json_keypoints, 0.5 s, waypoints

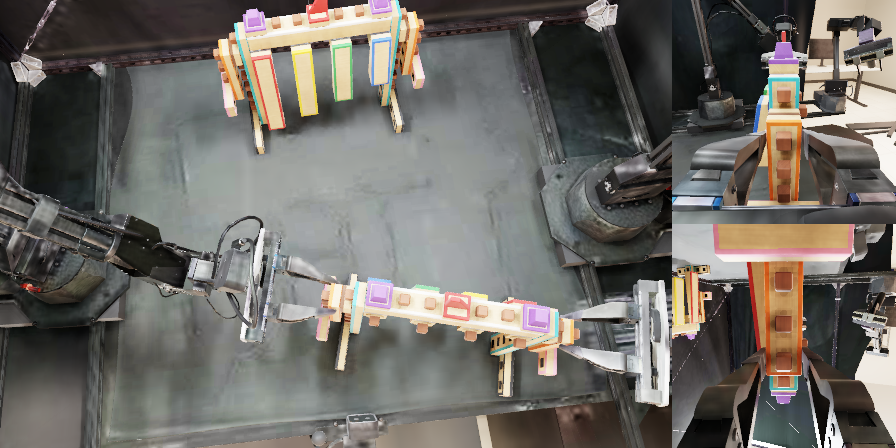R -220 -279 209, 26 93 -27, -96 27 0, 31. L -136 28 207, -26 -97 0, -97 26 0, 31. Camera -273 25 910, 32 -2 -95, -11 -99 -1
{"right": {"points": [-250.5, -390.5, 241.3, -195.2, -285.8, 209.5, -244.2, -272.3, 209.3]}, "left": {"points": [-104.9, 143.9, 206.9, -160.7, 34.7, 206.6, -111.6, 21.4, 206.4]}}

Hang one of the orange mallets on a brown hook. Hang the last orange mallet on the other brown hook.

{"right": {"points": [-251.4, -394.9, 242.2, -180.5, -294.4, 210.4, -260.7, -272.3, 210.2]}, "left": {"points": [-103.5, 150.9, 206.6, -174.9, 45.9, 207.3, -94.2, 24.2, 206.7]}}
